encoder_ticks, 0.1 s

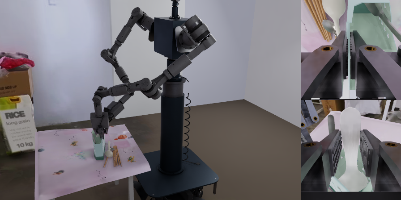R joints -48 100 -10 -68 -35 66 121, 499 -24 193, 81 41 -42, 44 -90 -4, 21. L joints 32 103 -44 -32 -71 61 -108, 492 49 145, -13 -42 -90, 96 -29 -1, 2. Torso joints 77. Base. Head 0 60. Camera 818 1650 967, -35 -87 -34, -93 37 0
1504,3183,1938,1277,1652,2799,3420,21,2414,3223,1547,1685,1236,2745,821,2,77,0,0,2048,2048,2729

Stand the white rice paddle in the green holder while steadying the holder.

1504,3181,1939,1277,1656,2797,3418,36,2414,3223,1547,1685,1236,2745,821,0,77,0,0,2048,2048,2729
